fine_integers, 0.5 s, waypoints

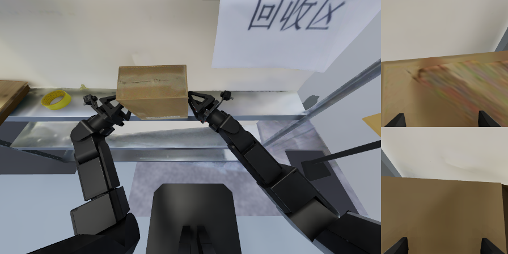R 517 22 122, 62 75 21, 32 1 -95, 51. L 508 237 126, 71 -67 21, -32 -5 95, 50. Base. Camera 219 24 436, 50 0 -87, 0 -100 0
51721,2194,12240,-13650,3059,-7833,5065,50768,23696,12558,13657,3902,9004,4971,0,0,0

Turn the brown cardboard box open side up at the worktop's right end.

47489,-1883,12356,-13274,660,-8428,5017,47137,19645,12828,13149,1455,9342,4947,-6,21,-5
